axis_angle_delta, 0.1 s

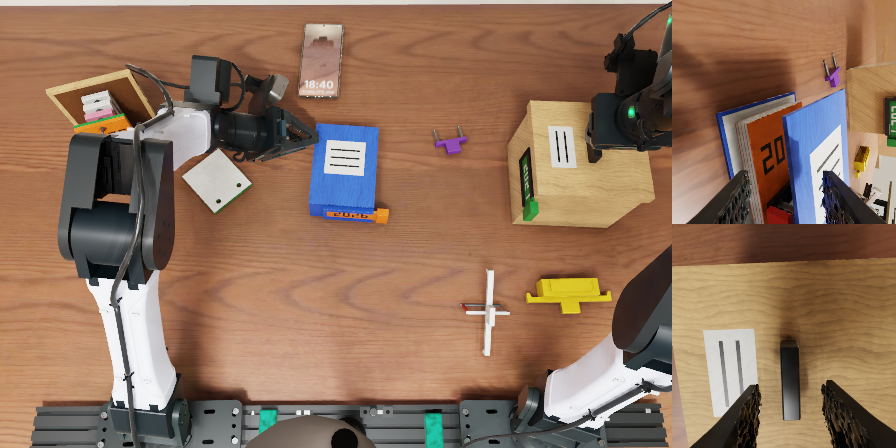R 387 -357 180, 28 -1 -96, -3 -100 0, 34. L 441 70 66, 15 -84 -52, -17 -54 83, 36. Camera 3 20 883, 34 0 -94, 0 -100 0

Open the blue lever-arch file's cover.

right position: -0.2 0.0 -1.7; rotation: 0.28 0.76 -0.58 1.7; gripper: 3.3
left position: -0.3 -2.0 -0.5; rotation: 0.47 0.81 0.35 1.6; gripper: 3.6
